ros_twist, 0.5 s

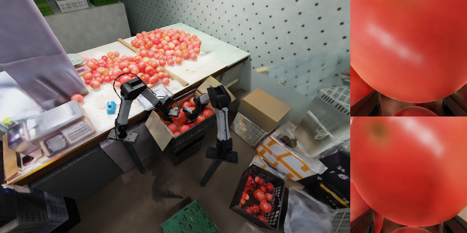R 268 -79 -45, -30 56 -77, 94 2 -34, 66. L 272 41 -44, 13 -49 -86, -99 1 -16, 59. Camera -435 -122 891, 61 12 -78, 20 -98 0

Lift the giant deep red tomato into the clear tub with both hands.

right_twist: {linear: {x: 0.001, y: 0.001, z: -0.001}, angular: {x: 0.00, y: 0.00, z: 0.00}}
right_gripper: {position: 0.066}
left_twist: {linear: {x: 0.000, y: 0.000, z: 0.001}, angular: {x: 0.00, y: 0.00, z: 0.00}}
left_gripper: {position: 0.059}
